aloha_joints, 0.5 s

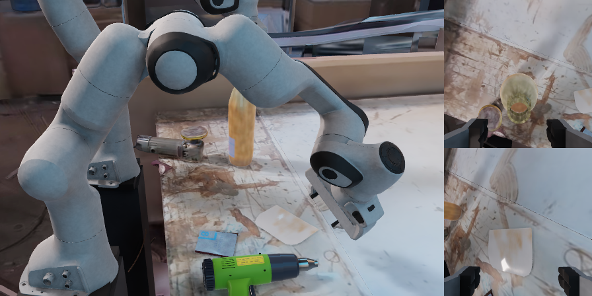R joints -6 34 6 -104 31 117 -11, 587 -151 123, -25 52 -82, 51 -65 -57, 77. L joints 10 -23 -1 -141 0 117 27, 410 297 356, -1 0 -100, 46 -89 -1, 55. Camera 283 -1026 781, 4 88 -48, 100 -5 0
[0.171, -0.403, -0.009, -2.457, -0.002, 2.039, 0.466, 0.71, -0.099, 0.599, 0.104, -1.821, 0.545, 2.050, -0.198, 0.98]

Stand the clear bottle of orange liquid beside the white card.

[0.172, -0.341, -0.009, -2.533, -0.001, 2.195, 0.466, 0.71, -0.099, 0.601, 0.104, -1.821, 0.545, 2.050, -0.198, 1.00]
